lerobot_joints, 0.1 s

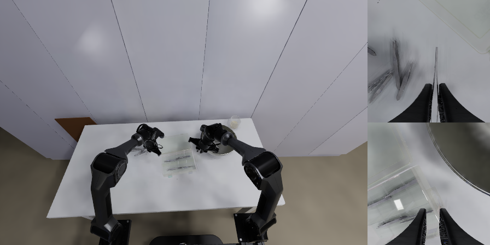R joints 26 107 -78 7 53 42, 352 -100 116, 11 21 -97, -32 -92 -24, 13. L joints -22 118 -83 11 56 15, 392 181 73, 11 15 -98, -68 -71 -19, 6. Camera -85 -7 913, 62 -1 -78, -4 -100 -1
{"right_j1.pos": 26.2, "right_j2.pos": 106.8, "right_j3.pos": -77.8, "right_j4.pos": 7.1, "right_j5.pos": 53.4, "right_j6.pos": 41.6, "right_grip.pos": 13, "left_j1.pos": -22.3, "left_j2.pos": 117.6, "left_j3.pos": -82.7, "left_j4.pos": 11.0, "left_j5.pos": 55.9, "left_j6.pos": 15.0, "left_grip.pos": 6}

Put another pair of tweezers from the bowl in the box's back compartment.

{"right_j1.pos": 23.2, "right_j2.pos": 105.5, "right_j3.pos": -77.6, "right_j4.pos": 5.6, "right_j5.pos": 53.5, "right_j6.pos": 28.4, "right_grip.pos": 12, "left_j1.pos": -26.7, "left_j2.pos": 114.6, "left_j3.pos": -78.6, "left_j4.pos": 12.9, "left_j5.pos": 53.3, "left_j6.pos": 14.5, "left_grip.pos": 0}
